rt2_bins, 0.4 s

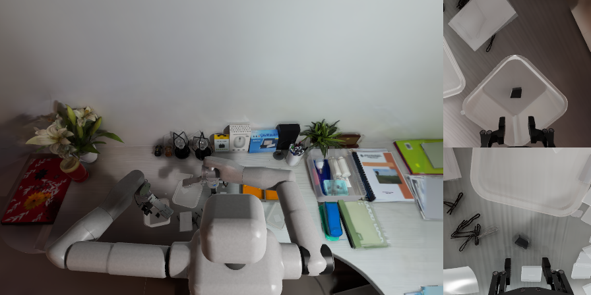R 392 78 42, 2 -2 -100, 100 -1 2, 45. L 298 377 95, 0 0 -100, -83 55 0, 34. Camera -140 40 1234, 57 0 -82, -1 -100 0

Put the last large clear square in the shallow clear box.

0 131 115 131 129 128 128 89 128 128 128 128 128 128 132
